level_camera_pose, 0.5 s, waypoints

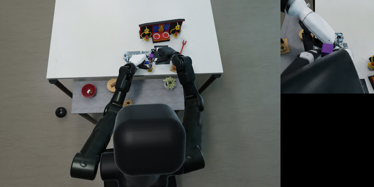R 65 988 537, -81 58 11, 5 -12 99, 20, tips -32 64 206, -24 102 200, -28 70 135, -50 80 129, -71 91 124. L 67 1075 540, 73 65 21, -18 -11 98, 25, tips 13 61 214, 7 107 209, 19 64 148, 41 72 143, 64 83 142. Camera 1188, 0 95 30, 100 0 0
R516747384419558511505488599020t500500500i500500500m500500500r500500500l500500500 L517769385573565521482489598025t500500500i500500500m500500500r500500500l500500500

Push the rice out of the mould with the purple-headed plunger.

R516746384419558511505488599000 L517769384573565521482489598000
